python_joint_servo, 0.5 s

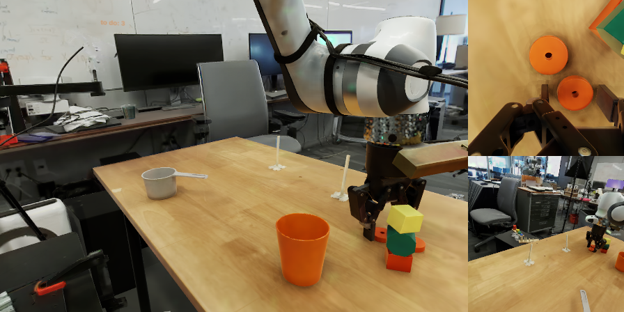R joints -30 45 24 -99 -26 139 -67, 656 -96 13, 0 0 -100, -96 28 0, 55. Camera 194 -352 313, 50 81 -30, 84 -54 -5
arm.servo_j([-0.527, 0.789, 0.417, -1.725, -0.455, 2.418, -1.161])
arm.gripper.move(0.055)

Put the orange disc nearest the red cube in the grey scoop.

arm.servo_j([-0.530, 0.782, 0.422, -1.725, -0.445, 2.403, -1.167])
arm.gripper.move(0.000)
